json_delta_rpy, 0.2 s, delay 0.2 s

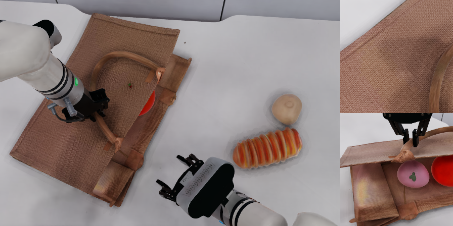R 313 34 94, 42 57 -70, 81 -58 1, 55. L 417 194 114, 4 -18 -98, 50 -85 17, 13. Camera 162 31 937, 31 2 -95, 7 -100 0

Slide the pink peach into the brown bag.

{"left": {"position": {"x": 0.5, "y": 0.4, "z": 0.4}, "rotation": {"roll": 0.1, "pitch": -0.1, "yaw": -0.1}, "grip": 0.55}}
